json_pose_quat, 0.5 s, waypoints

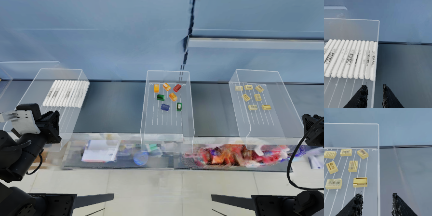R 263 -479 134, 94 -7 -35, -7 -100 0, 30. L 263 360 143, 94 3 -33, 3 -100 0, 17. Camera 57 9 567, 48 0 -87, 1 -100 0
{"right": {"position": [0.263, -0.479, 0.134], "rotation": [0.020, 0.820, -0.031, 0.572], "gripper": 0.030}, "left": {"position": [0.263, 0.360, 0.143], "rotation": [0.008, -0.814, -0.011, -0.580], "gripper": 0.017}}

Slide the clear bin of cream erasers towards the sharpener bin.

{"right": {"position": [0.267, -0.482, 0.086], "rotation": [0.018, 0.850, -0.030, 0.526]}, "left": {"position": [0.270, 0.315, 0.154], "rotation": [0.008, -0.818, -0.013, -0.575], "gripper": 0.023}}
